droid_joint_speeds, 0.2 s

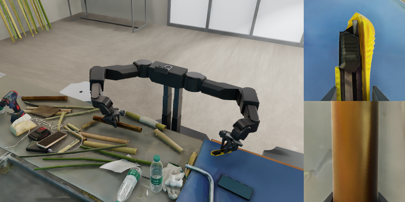R joints -97 29 103 -69 -102 60 70, 593 -107 60, -16 31 -94, 98 15 -12, 35. L joints 99 -85 -97 67 91 -62 -61, 494 546 78, 39 -35 -85, -69 -72 -2, 30. Torso joints 160. Base. Camera 1524 688 1059, -71 -41 -56, -50 87 0

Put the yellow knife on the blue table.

[0.27, -0.11, -0.13, 0.12, 0.42, 0.09, -0.22, 0.84, -0.19, -0.01, -0.08, -0.01, -0.44, 0.03, 0.56, 0.89, 0.000, 0.000, 0.000, 0.00]
